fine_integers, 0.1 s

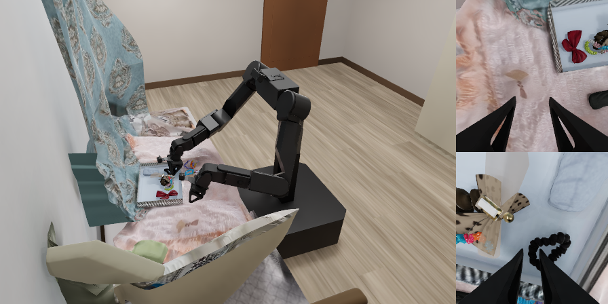R 644 -137 24, 26 4 -97, 11 -99 -1, 26. L 614 222 136, 44 -17 -88, -35 -94 0, 55. Base. Camera 847 1423 1220, -27 -78 -56, -95 32 0
64358,-13713,2424,-30884,-1732,-4082,2600,61428,22169,13613,29178,-5250,7357,5487,0,0,0

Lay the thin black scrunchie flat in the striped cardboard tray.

64296,-13740,2690,-30925,-1733,-3812,2648,61417,22165,13597,29179,-5260,7344,5624,0,0,-1
